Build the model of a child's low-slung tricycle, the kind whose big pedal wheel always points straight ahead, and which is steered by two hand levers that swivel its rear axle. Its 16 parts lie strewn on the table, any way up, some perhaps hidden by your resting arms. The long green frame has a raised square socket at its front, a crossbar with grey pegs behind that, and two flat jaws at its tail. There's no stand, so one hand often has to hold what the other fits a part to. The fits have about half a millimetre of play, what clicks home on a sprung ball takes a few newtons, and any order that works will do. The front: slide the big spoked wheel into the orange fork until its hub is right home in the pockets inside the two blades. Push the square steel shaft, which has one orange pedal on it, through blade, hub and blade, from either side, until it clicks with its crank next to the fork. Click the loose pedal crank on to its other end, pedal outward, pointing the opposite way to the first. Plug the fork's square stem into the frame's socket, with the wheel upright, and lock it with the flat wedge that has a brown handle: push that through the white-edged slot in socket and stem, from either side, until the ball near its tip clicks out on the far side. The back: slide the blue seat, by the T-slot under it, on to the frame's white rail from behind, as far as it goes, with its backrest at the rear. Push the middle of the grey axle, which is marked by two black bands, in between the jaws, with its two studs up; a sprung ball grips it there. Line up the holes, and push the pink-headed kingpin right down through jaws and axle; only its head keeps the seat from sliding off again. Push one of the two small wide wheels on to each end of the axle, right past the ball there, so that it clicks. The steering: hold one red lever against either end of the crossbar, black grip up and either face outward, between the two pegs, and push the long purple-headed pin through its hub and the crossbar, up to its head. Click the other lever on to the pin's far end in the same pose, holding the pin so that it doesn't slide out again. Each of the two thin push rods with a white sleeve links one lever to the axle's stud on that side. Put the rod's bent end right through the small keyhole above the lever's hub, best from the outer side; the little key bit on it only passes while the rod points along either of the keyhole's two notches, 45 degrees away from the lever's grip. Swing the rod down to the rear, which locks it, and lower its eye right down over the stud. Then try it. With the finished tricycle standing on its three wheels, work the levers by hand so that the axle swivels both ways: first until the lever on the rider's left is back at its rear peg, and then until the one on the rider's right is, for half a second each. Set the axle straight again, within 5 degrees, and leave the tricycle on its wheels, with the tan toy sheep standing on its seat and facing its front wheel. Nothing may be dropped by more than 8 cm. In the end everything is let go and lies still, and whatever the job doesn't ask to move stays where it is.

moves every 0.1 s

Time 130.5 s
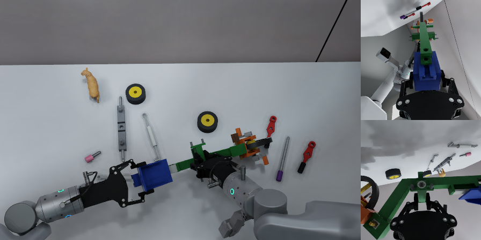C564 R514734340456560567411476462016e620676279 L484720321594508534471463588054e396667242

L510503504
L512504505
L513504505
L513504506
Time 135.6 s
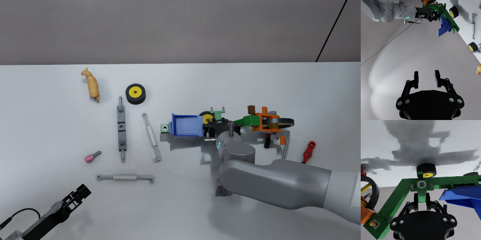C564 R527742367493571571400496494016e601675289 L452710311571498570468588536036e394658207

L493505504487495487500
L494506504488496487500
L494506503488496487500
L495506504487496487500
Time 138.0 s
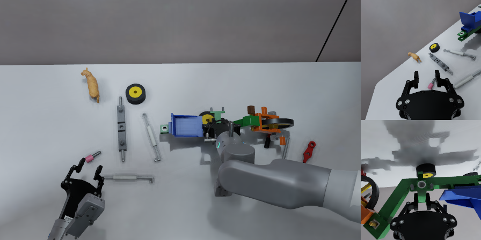C564 R526743367493571570400495495016e601673289 L450732333519515597585547476036e394667232

Re499494501 L510515514490491487500
L511516515490491488500
L512516517491491488500
L514518519491490489500e511518525
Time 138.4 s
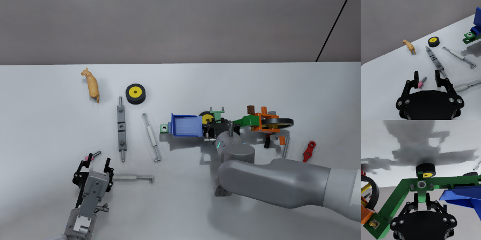C564 R526742367493571570400496494016e601671290 L453739340508526596595527485036e397671242

L516520521490489490500e513520527
L518523520489489490500
L517521519491491491500
L512513514495495494500
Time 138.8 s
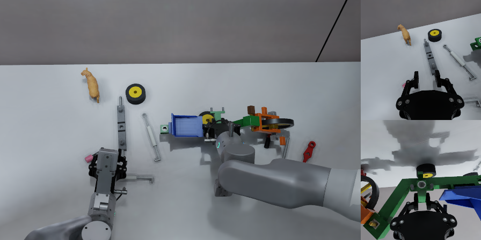C564 R526743367493571570400496494016e601671290 L458747347498538592599513497036e402678252

L509511512496495495500
L507511511495494495500
L509509510496495496500
L506507508497496497500
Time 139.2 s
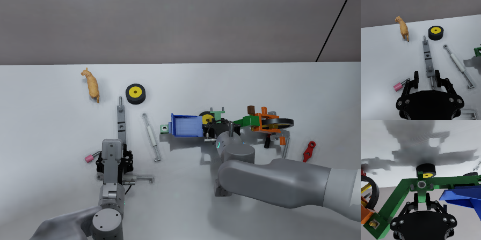C564 R526743367493571570400496494016e601671290 L461751351494545589600505505036e406681258

L505507507497497497500
L503504505
L503504504498499499500
L503506504497498498500
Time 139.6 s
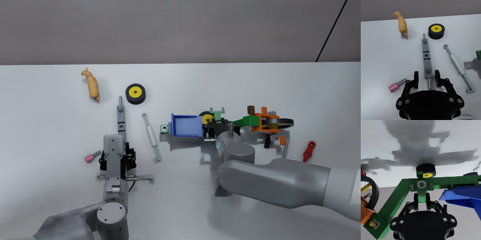C564 R526743367493571570400496494016e601671290 L462753353492548587600502508036e408682260

L504505505498498498500
Re498495501 L504505505498498498500
Re498494501 L502504503
L501501501
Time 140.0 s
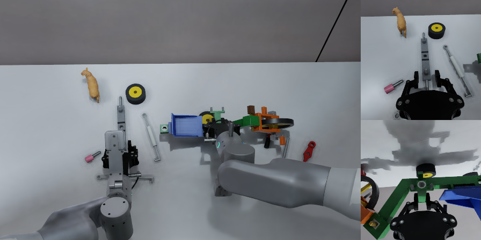C564 R526742367493571570400496494016e600670290 L463754355491550586599500510036e409683262

hold
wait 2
L500506508
L499510515
L498511519
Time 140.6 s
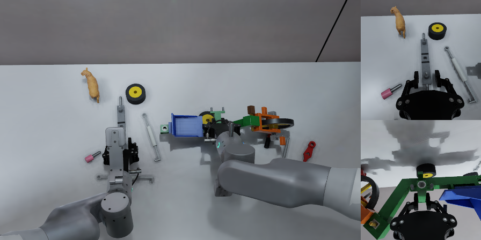C564 R526743367493571570400496494016e600670290 L462757359491550586599500510036e411684263

L498512519
L499509515
L499506510
L500503505499500500475
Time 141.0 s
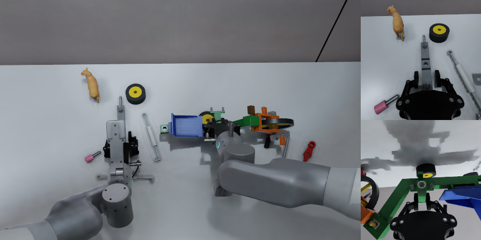C564 R526743367493571570400496494016e600670290 L462760364491550586599500510031e414686266

L500502503499500500475
L501500502500500500475
L500500501500500500482
L500500500500500500482
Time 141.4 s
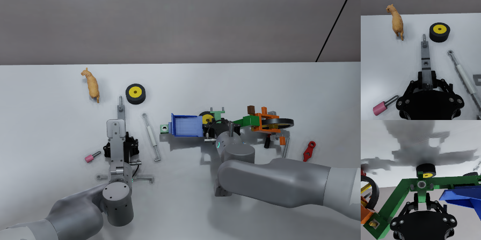C564 R526743367493571570400496494016e600670290 L462761364491551586599500511020e414686266

L500500501500500500482
hold
L500495500
L500491500
L499484501
L498479501
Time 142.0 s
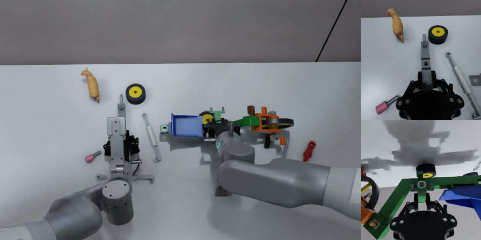C564 R526743367493571570400496494016e600670290 L462757364491551585599500510020e413684266

L498480501
L498484501
L498492501
L498497501
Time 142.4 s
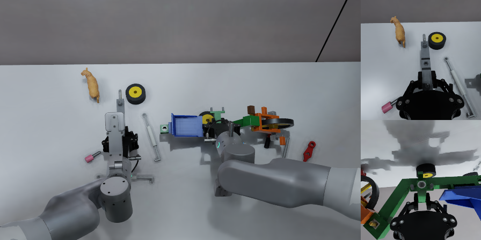C564 R526743367493571570400496494016e600670290 L462752364491551586599500510020e412682265

hold
hold
hold
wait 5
L506497497502501501490
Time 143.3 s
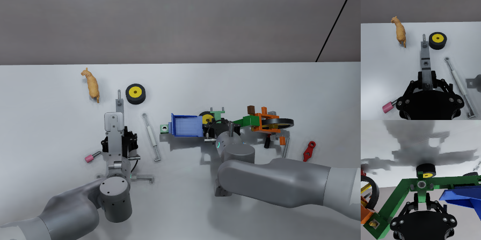C564 R526743367493571570400496494016e600670290 L462751364491550586599500510020e412682265

L512495494504501502490
L523493488507502503490
L532491483510504504490
L528496485506504503490
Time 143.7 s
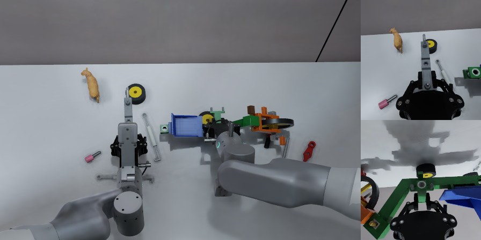C564 R526743367493571570400496494016e600670290 L470747360491539591600505508020e414684267

L524499487504503502490
L522495490506502502490
L524497489505503502490
L519499491503503502490
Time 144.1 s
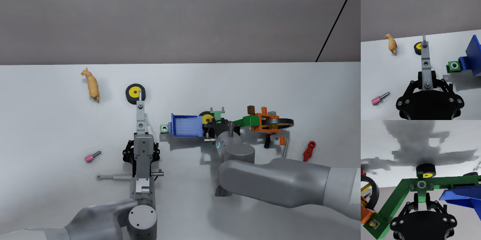C564 R526743367493571570400496494016e600670290 L477745357492532594600508506020e417687268

L515500494502502501490e506512499
L513500497e506513498
L511502497
L510501498501500500490
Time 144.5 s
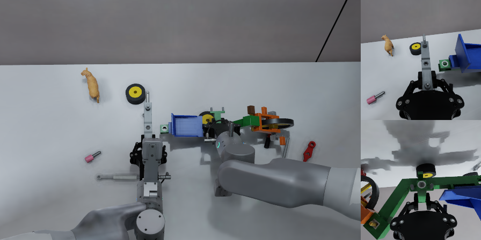C564 R526743367493571570400496494016e600670290 L481745356492530595599509505020e419690268

L510500498
L508501498
L507501499
L508502500e504510497
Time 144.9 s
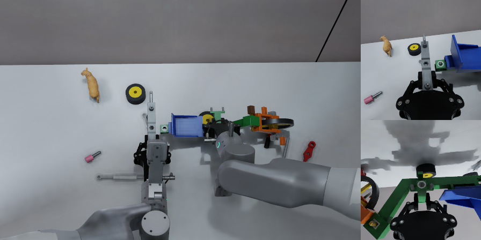C564 R526743367493571570400496494016e600670290 L484744356492529595599509505020e421692269

L507502500e503509496
L504503498
L502501499
L502500499
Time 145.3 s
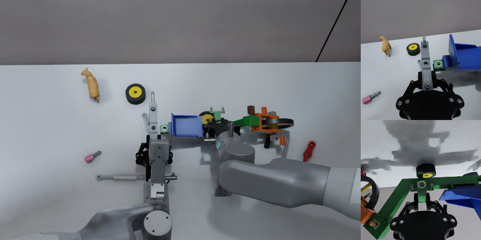C564 R526743367493571570400496494016e600670290 L484745355492530595599509505020e421694268

L502500499
L502500499
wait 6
L500503501501500499490
L499505501502500498490
L498507500502499498490
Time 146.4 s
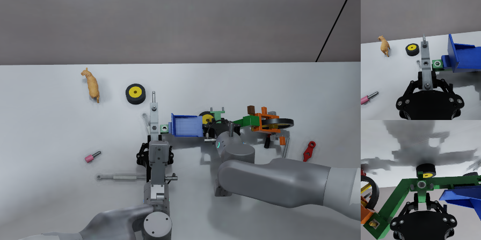C564 R526743367493571570400496494016e600670290 L485745356493528596600506506020e421695268

L498507500502499498490
L499505500e501508494
L499503500e499506495
L498502500
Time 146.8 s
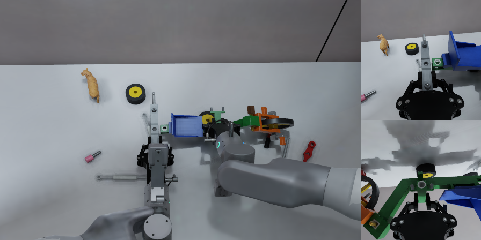C564 R526743367493571570400496494016e600670290 L485747356493526596600505506020e422697267

L498501500
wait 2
L499500500
L500500500
L502501500
L504501500
L506500500
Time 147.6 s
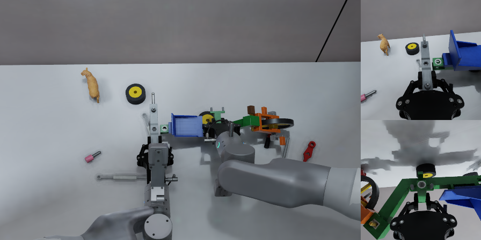C564 R526743367493571570400496494016e600670290 L485747356493526596600505506020e422697267

L507500500e503510495
L506500500e503511493
L505503499
L505502499
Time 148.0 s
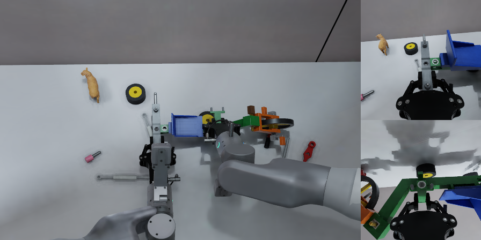C564 R526743367493571570400496494016e600670290 L486747356492526596600505507020e423700265

L505500500
L504500500
L503500500e501505497
L503500499e500504496
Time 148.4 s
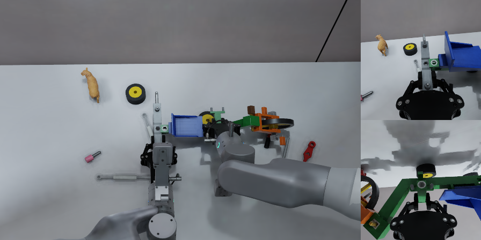C564 R526743367493571570400496494016e600670290 L487747356492526596600505506020e424701265

L502501499
hold
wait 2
L504500500
L506500500
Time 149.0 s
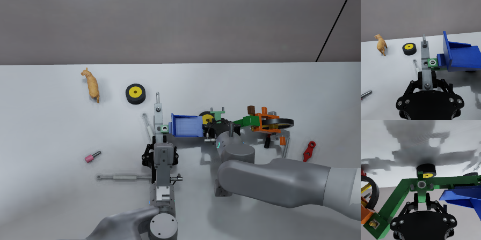C564 R527743367493571570400496495016e600670290 L488747356493526596600505506020e424701265

L507500500
L506500501
L507500500e505510495
L507500500e504511493
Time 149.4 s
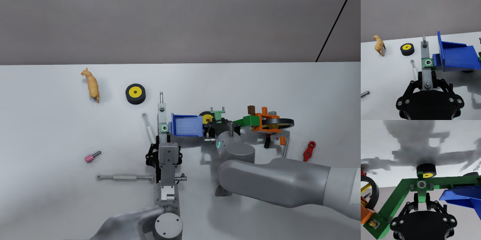C564 R527743367493571570400496495016e600670290 L490747356492526596600505506020e426703265

L505501499
L504501500
L502500500
hold
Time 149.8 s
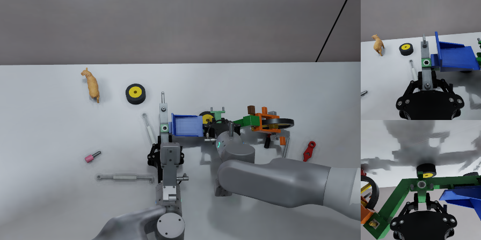C564 R527743367493571570400496495016e600670290 L491747356492526596600505507020e427705264

L499500499
hold
Le499504495
Le500504495
hold
